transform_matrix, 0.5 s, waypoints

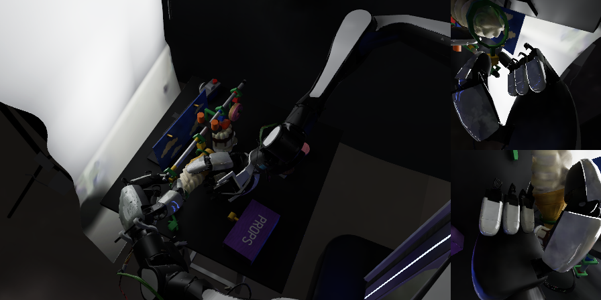R 498 101 86, 99 14 1, -1 4 100, 46, tips 35 106 72, 37 35 78, 22 74 7, 37 72 -7, 50 71 -23. L 520 152 132, -15 -99 -2, 96 -14 -24, 13, tips 25 -90 76, 25 -49 77, 19 -76 9, 34 -74 0, 49 -77 -18. Camera 273 443 832, 21 -50 -84, -92 -40 0
right matrix: -0.135 -0.012 0.991 0.498 0.990 0.044 0.135 0.101 -0.045 0.999 0.006 0.086; gripper: 0.046; thumb: 0.035 0.106 0.072; index: 0.037 0.035 0.078; middle: 0.022 0.074 0.007; ring: 0.037 0.072 -0.007; little: 0.050 0.071 -0.023
left matrix: -0.232 0.961 -0.152 0.520 0.053 -0.143 -0.988 0.152 -0.971 -0.237 -0.018 0.132; gripper: 0.013; thumb: 0.025 -0.090 0.076; index: 0.025 -0.049 0.077; middle: 0.019 -0.076 0.009; ring: 0.034 -0.074 0.000; little: 0.049 -0.077 -0.018

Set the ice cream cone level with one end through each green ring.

right matrix: -0.134 -0.007 0.991 0.498 0.990 0.039 0.134 0.101 -0.040 0.999 0.002 0.086; gripper: 0.000; thumb: 0.035 0.107 0.072
left matrix: -0.238 0.957 -0.164 0.518 0.049 -0.156 -0.986 0.146 -0.970 -0.243 -0.010 0.133; gripper: 0.000
